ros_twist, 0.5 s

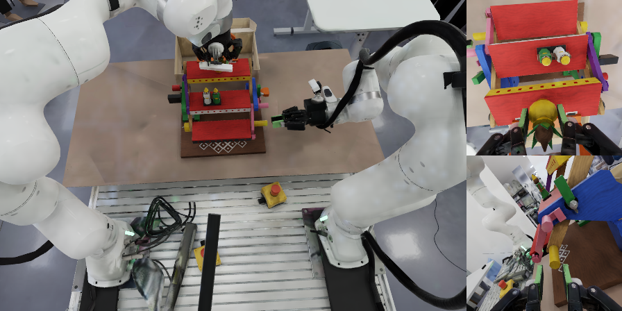R 315 -194 120, -4 99 -14, 87 -4 -50, 32. L 429 -11 293, 15 0 -99, 1 100 0, 43. Camera -193 -21 939, 43 -2 -90, -7 -100 -1

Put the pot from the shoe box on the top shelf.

right_twist: {linear: {x: 0.000, y: 0.000, z: 0.000}, angular: {x: 0.00, y: 0.00, z: 0.00}}
right_gripper: {position: 0.031}
left_twist: {linear: {x: 0.000, y: 0.000, z: -0.022}, angular: {x: 0.00, y: 0.00, z: 0.00}}
left_gripper: {position: 0.003}
